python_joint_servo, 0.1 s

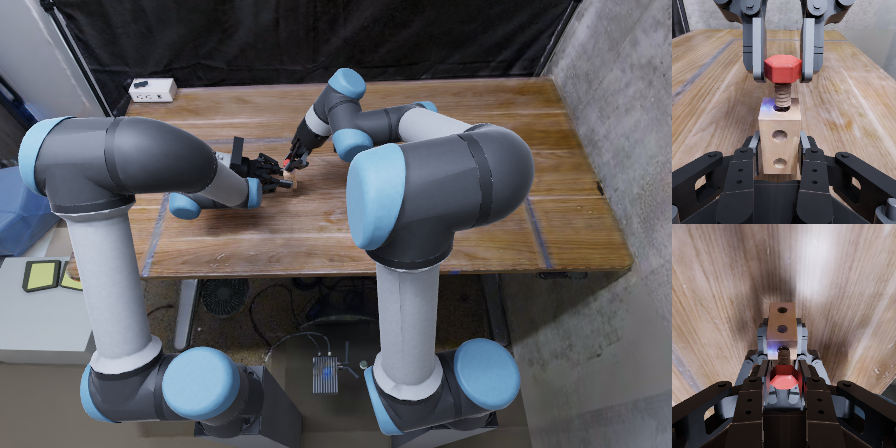R joints -169 -67 101 -131 -58 -258, 557 120 138, 0 54 -84, -100 -1 0, 23. L joints -181 -50 112 -157 -160 85, 559 142 66, 1 -94 -35, -100 -1 0, 28. Camera -145 -2 947, 53 1 -85, -3 -100 -3
right.servo_j([-2.957, -1.162, 1.761, -2.280, -1.017, -4.508])
right.gripper.move(0.023)
left.servo_j([-3.161, -0.873, 1.960, -2.737, -2.790, 1.483])
left.gripper.move(0.028)

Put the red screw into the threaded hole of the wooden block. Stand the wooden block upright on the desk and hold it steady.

right.servo_j([-2.957, -1.157, 1.764, -2.286, -1.016, -4.507])
right.gripper.move(0.000)
left.gripper.move(0.000)
